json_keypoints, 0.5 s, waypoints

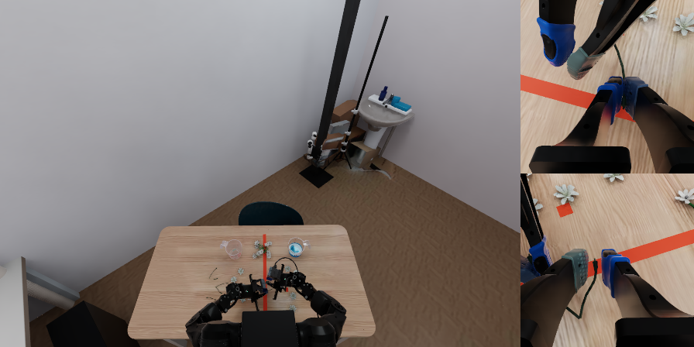R 291 -14 74, 24 73 -65, 95 -32 -1, 13. L 244 0 63, 21 -77 -60, -97 -24 -2, 3. Camera -94 13 1249, 69 0 -72, -1 -100 -2
{"right": {"points": [262.2, -101.5, 151.1, 274.8, -9.1, 73.8, 306.4, -19.8, 73.4]}, "left": {"points": [219.4, 92.1, 135.4, 233.0, -3.2, 62.9, 255.4, 2.3, 63.5]}}

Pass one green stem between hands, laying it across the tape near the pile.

{"right": {"points": [267.6, -134.5, 185.0, 295.6, -48.8, 104.0, 324.6, -65.3, 103.5]}, "left": {"points": [237.4, 88.5, 121.4, 271.5, -2.4, 50.2, 289.5, 6.3, 50.5]}}
